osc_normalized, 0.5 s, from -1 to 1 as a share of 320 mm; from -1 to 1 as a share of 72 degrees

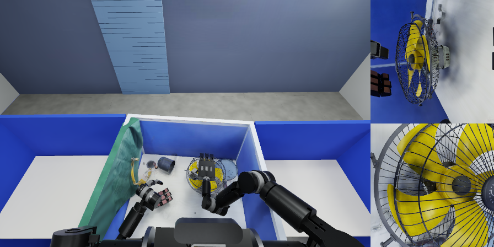R 537 -40 219, 54 69 -48, 53 -72 -44, 117, tips -37 83 169, 69 209 225, 64 236 201, 62 256 169. L 469 211 149, 92 1 -40, 31 61 73, 82, tips -28 -95 160, -3 -182 188, -10 -205 163, -12 -221 133. Camera -48 48 1421, 66 1 -75, 1 -100 -1

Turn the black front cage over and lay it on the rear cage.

[-0.068, -0.025, -0.037, 0.036, 0.086, -0.102, -0.99, 0.000, 0.000, 0.000, 0.006, 0.000, 0.000, 0.022, -0.001, -0.003, 0.005, 0.000, 0.000, 0.000, 0.000, 0.000, 0.000, 0.000, 0.000, -0.33, 0.000, 0.000, 0.000, 0.000, 0.000, 0.000, 0.000, 0.000, 0.000, 0.000, 0.000, 0.000]
